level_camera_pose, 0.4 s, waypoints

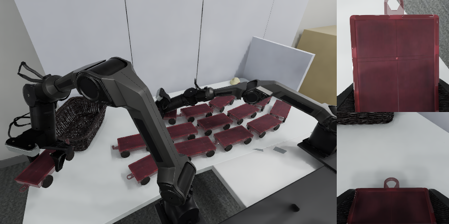R -96 528 731, -89 44 6, 8 1 100, 75. L -374 454 362, -16 95 -27, -97 -10 23, 74. Camera 569, 0 58 81, 100 0 0
R476632433411544506508501600075 L406613340484595473403490523074

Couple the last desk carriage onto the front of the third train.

R476632433410544506507501600062 L409589359465593486419477554062
